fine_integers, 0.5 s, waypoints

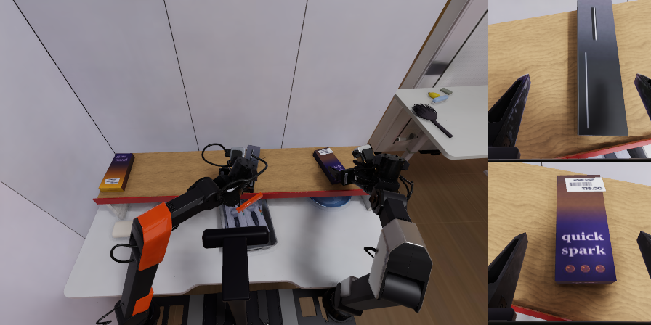R 371 -373 233, 88 19 -43, 21 -98 1, 93. L 372 -18 238, 85 -17 -50, -20 -98 -1, 92. Camera -106 -14 840, 64 -2 -77, -5 -100 -1
37093,-37337,23296,-25562,-2811,-16050,9300,37154,-1812,23836,26280,-2696,15185,9174

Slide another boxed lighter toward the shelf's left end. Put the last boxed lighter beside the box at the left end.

38333,-37800,23570,-25477,-3019,-16008,9300,36784,-4088,23977,26155,-2749,15147,9300
